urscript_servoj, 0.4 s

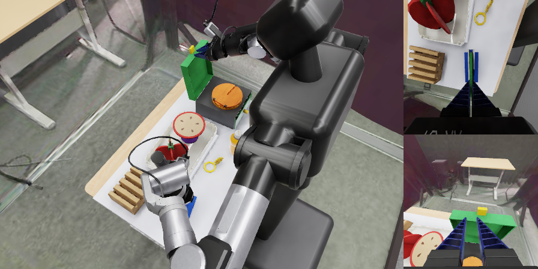R joints -10 -28 0 -135 -21 69 -78, 472 -226 319, 87 16 -46, 19 -98 2, 26. L joints 6 77 -9 -132 71 70 126, 224 284 172, 6 -25 -97, -97 -24 0, 6. Camera -57 585 1182, 29 -47 -84, -85 -53 0
servoj([-0.1664, -0.4800, -0.0082, -2.3502, -0.3673, 1.2090, -1.3560]) # right
rq_move(190) # right
servoj([0.1084, 1.3401, -0.1605, -2.3029, 1.2379, 1.2141, 2.2051]) # left
rq_move(240) # left

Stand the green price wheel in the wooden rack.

servoj([-0.0983, -0.5436, 0.0397, -2.3855, -0.5165, 1.1440, -1.4638]) # right
servoj([0.1680, 1.4474, 0.0233, -2.3821, 1.3924, 1.2477, 2.1681]) # left
rq_move(255) # left
